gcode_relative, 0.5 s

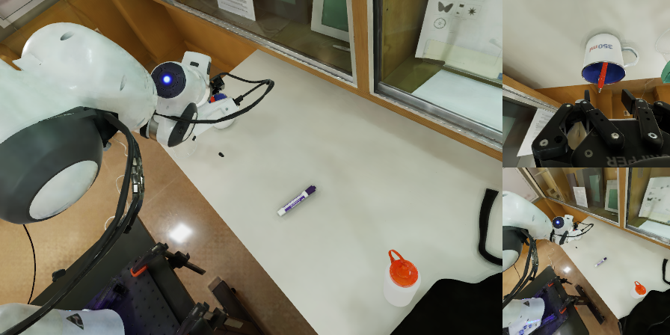R 604 337 158, 34 60 -72, -91 40 -10, 54. Camera 386 -393 700, 17 60 -78, 70 -63 -33

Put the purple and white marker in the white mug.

G91 G1 X-12.1 Y-60.0 Z-2.9 A-10.4 B-3.3 C14.2 S54.6
